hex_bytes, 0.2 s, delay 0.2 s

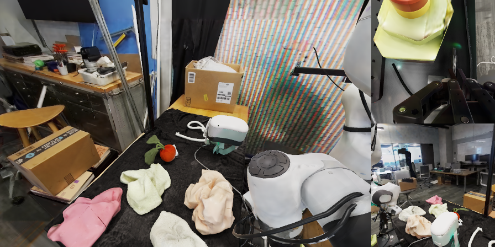R 287 519 115, 38 90 -20, -46 -1 -89, 9. Camera 566, 2 56 83, 100 -3 0

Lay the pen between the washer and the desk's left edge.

7FD8007FA800800800FFF
